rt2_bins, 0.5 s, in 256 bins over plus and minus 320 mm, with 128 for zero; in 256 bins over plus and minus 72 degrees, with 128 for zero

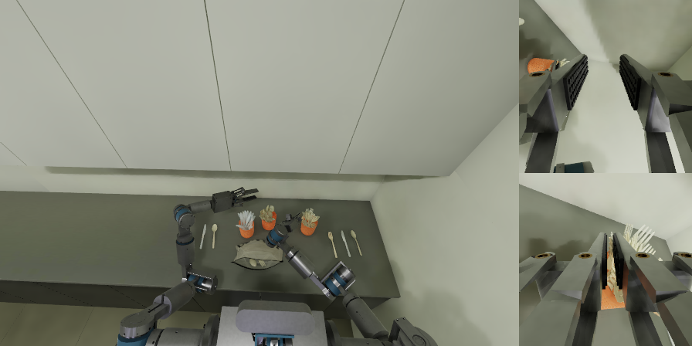R 664 -176 149, 72 -49 -50, -15 -81 57, 6. L 612 84 409, 51 -80 -31, 25 -20 95, 34. Camera -41 18 1283, 67 4 -74, 5 -100 -1

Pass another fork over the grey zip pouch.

0 127 132 139 132 121 128 255 128 128 128 128 128 128 157
